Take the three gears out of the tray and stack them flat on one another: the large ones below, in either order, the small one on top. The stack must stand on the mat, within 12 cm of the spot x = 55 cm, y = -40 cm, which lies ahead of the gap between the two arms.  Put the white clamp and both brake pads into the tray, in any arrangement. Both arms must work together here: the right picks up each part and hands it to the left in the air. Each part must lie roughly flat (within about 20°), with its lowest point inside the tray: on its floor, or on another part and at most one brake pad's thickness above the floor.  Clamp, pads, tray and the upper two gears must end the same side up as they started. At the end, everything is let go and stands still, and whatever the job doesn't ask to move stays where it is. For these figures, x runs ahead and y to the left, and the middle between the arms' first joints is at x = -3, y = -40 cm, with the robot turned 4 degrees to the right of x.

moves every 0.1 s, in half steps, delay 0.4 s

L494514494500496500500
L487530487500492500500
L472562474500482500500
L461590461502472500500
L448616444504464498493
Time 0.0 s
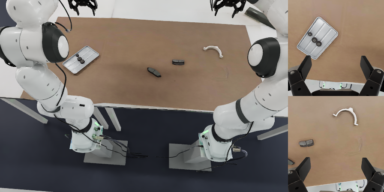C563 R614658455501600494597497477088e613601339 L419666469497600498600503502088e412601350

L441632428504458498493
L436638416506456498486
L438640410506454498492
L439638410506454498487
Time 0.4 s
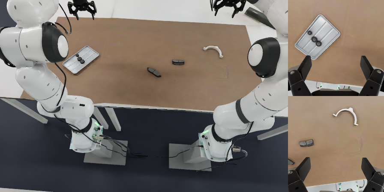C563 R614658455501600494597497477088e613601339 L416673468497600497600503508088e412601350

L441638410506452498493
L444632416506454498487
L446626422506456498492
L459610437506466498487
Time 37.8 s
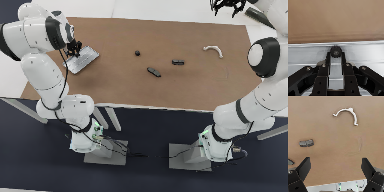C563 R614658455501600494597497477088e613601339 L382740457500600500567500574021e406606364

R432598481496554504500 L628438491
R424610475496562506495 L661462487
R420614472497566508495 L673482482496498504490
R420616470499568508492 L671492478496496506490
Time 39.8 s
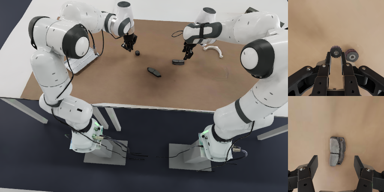C563 R573726444484599501498500400066e608603344 L483728460504600500568497573021e427609367

R490514497500506504500 L497508508501494508490
R490506497500506504500 L494496506503494508490
R490504495500506504500 L492490505503496508490
R490504497 L492490503503496508490
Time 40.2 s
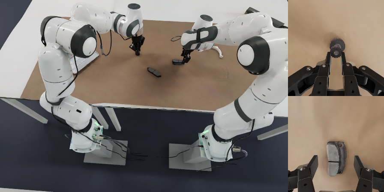C563 R572735443484599501494500400066e607604348 L493733461503600499568499573021e432614372

R490504497 L492490503503496508490
R490504495 L492492501503496508490
R490504495 L492492501503496508490
R492504495 L492492501503496508490
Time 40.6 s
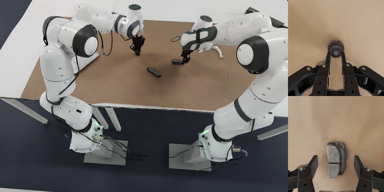C563 R572736443484599501494500400066e607605349 L494735462503600498568499573021e433615374

R492504495 L492492501502496506490
R492504495 L492492501502496506490
R492504495 L494492498500496506490
R492504495 L496492498500496506490
R492504495 L496492498500496506490
R494502496 L496492498500496504490
R496500498 L496492498
L496492498
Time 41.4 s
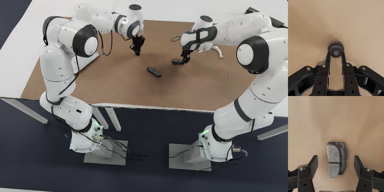C563 R572736443483599501493500400066e607605349 L493735462502600499568499573021e433615374

L496492498
L496492498
L496492496
L498494496
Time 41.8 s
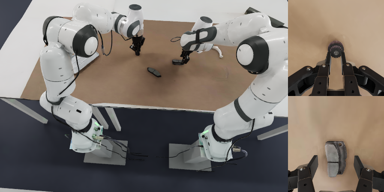C563 R571736443482598501491500400066e607605349 L493734462502600499568499573021e433615374

L498496498
L496496498
L494496498
L494496498
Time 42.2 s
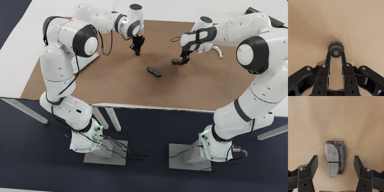C563 R571736443482598501491500400066e607605349 L493734462501600499567500574021e433615374

L494498498
L496498498
L496498498
L496498498
R498504500 L496498498
R498510500 L496498498
R498516498 L496496498
R498522498 L496496498
R500528498 L496496498
R500532500 L498496498
R500532500 L498496498
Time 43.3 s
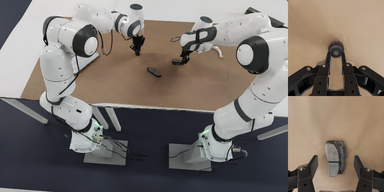C563 R571736443482598502491500400066e607605349 L493734462500600499567500574021e433615374

R498532500
R498532500
R498532500
R498532500
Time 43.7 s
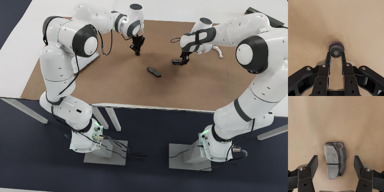C563 R571738443482598502491500400066e607605350 L493734462500600499567500575021e433615374

R500532500
R500526500
R500520500
R500500500
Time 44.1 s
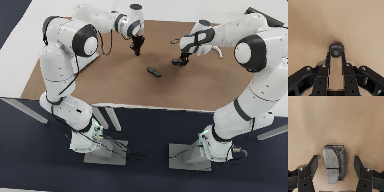C563 R571741443482598502491500400066e606606352 L493734462500600499567500575021e433615374

hold
hold
hold
R500490500 L500506498
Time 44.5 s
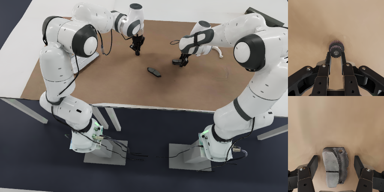C563 R571743443482598502490500400066e606607353 L493733462500600499567500575021e432615374

R500478500 L500510500
R500478500 L500512500
R502480498 L500514502
R502486496 L500514502
R502494494 L502514502
R502498494 L502514502
R502500494 L502514502
R502500494 L502514502
R502500494 L502514502
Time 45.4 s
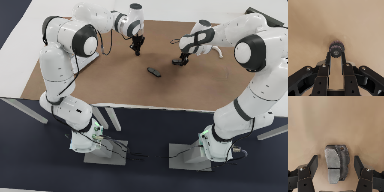C563 R571741443482598503491501400066e606606352 L493733462500600499567501574021e432615374

R502500494 L502512502
R502500494 L504510504
R502500496498498500460 L504508506502500500520
R502500498498498500460 L504504506502500500519
R502498500498498500460 L504502506502500500519
R502498500500498500460 L506502506502500498513
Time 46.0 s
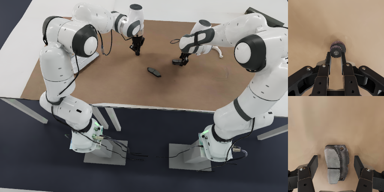C563 R571741443482598502491501400066e606606352 L492734462500600499567501574021e433615374

R502498502500498500460 L506502506
R502498502500498500460 L506502506
R502498502500498500460 L506502506
L506502506
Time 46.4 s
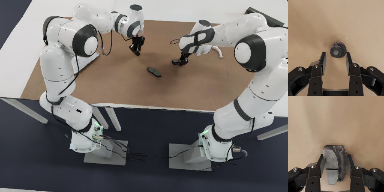C563 R571741442482598501491500400043e606606352 L492735462499600499567502574040e433615374

L506502506
L504502504
L504502502
R502482502 L502486502
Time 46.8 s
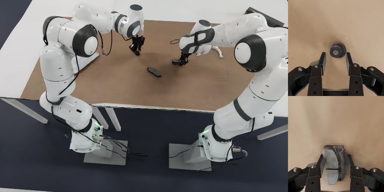C563 R571741442482598501491500400043e606606352 L492735462499600499567501574040e433615374

R502468502 L502470502
R498434504 L503446490498486496500
R496406504 L502422478493470492500
R454406505502492500490 L501418456487450485500
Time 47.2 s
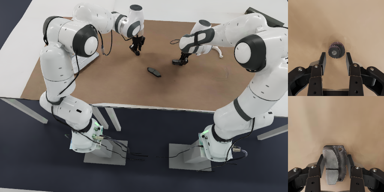C563 R571741442482598501491500400043e606606351 L492735462500600499567501574040e433615374

R414418508502486500490 L500422438484436477500
R372446509502478500490 L495436426484428473509
R349472513502476498490 L490450416484424471509
R341490519502476496490 L490456414490420469514
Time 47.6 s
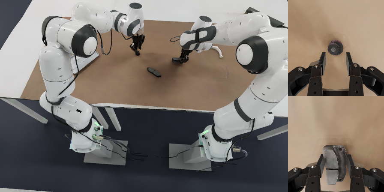C563 R570734443482598500493499400043e606605349 L493731462502600499560499580040e432614372

R344502527502476494490 L490456416494420468506
R354508534500476494490 L498458418498420468511
R362512540500478494490 L504456419500420468506
R385512540500482496490 L528468440502438474511
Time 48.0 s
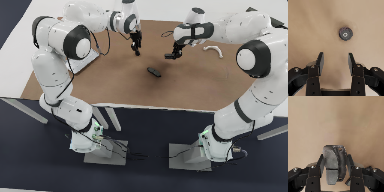C563 R552723442480598499505500400043e604604346 L494723455516599495529500596049e428608365

R401510539502486496490 L547478459503454482506
R428510535502490494490 L551488478501474488506
R448508530504494494490 L552494492499486492500
R470508526504498494490 L534496498500492494500
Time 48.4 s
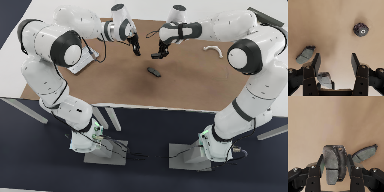C563 R529722443480598495519499402043e598608353 L496718447531595503489500599060e424603354

R486508523504502494490 L522498502498496494500
R495510520504504494490 L514498505
R499510518504504494490 L512496505
R501510516504504494490 L514496505
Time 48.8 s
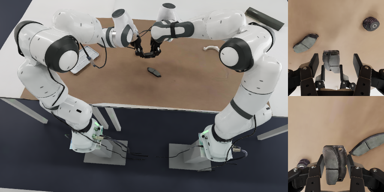C563 R518722445480598493526499404043e594613359 L502717443535593509476499597066e423602350

R501510516504504494490 L514494505
R501510516504504494490 L514494505
R501510516504504494490 L514494505
R501510516504504494490 L514494505
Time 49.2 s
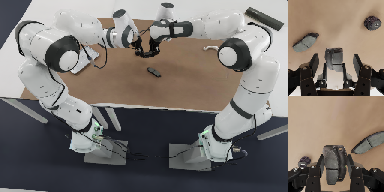C563 R516722446480598493527499404043e593613360 L502717443535593509475500597066e424602350

R499510514504502496490 L514494505
R497508510 L512496505
R497504508 L510498503
R498502506 L506500502
R498500506
hold
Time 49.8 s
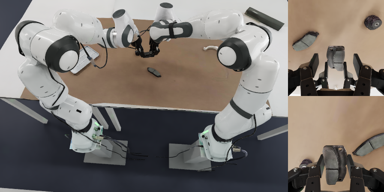C563 R517723447482598495526499403042e593614360 L503717443536593509474500597066e424602350

hold
hold
hold
hold
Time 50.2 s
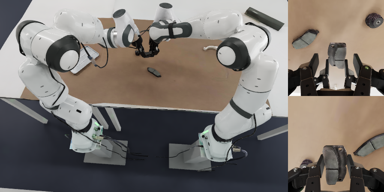C563 R517723447482598495526499403042e593614361 L504717443536593509473501596066e424602351

hold
hold
hold
L506510502
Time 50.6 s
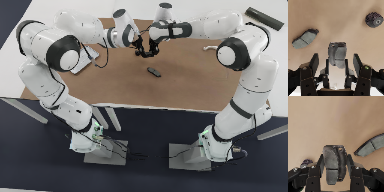C563 R517723447483598495526500403042e593614361 L504717443537593509474501596066e424602351

L514522503
L520532505
L525536508
L523532510
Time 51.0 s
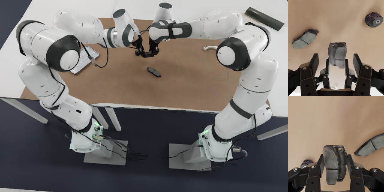C563 R516723448483598495526500403042e593615361 L504717443537593509474501597066e424602351

L519524509502498500500
L513512507
L508504505
L504498506
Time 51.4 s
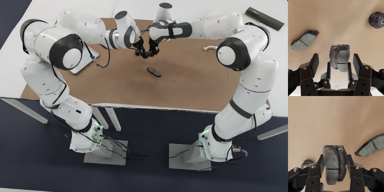C563 R516723448482598495526500403042e593615361 L506721443536593508475502597066e426603353

L502496504
L502498504
hold
hold
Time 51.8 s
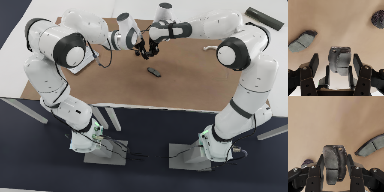C563 R516723448482598495526500403042e593615361 L508723444536593507475502597066e427605356

hold
L502498502504496500460
L502498502502496500460
L502500498502498500460
L500502496500498500460
L502502494500498502460
L502502494500498502460
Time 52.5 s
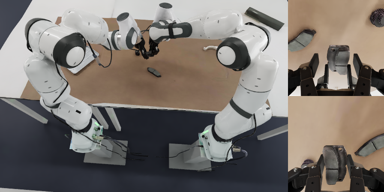C563 R516723448482598495526500403042e593615361 L508723445537593509475501597058e427605356

L502502494500498502460
L502502494
L502502494
L502502494
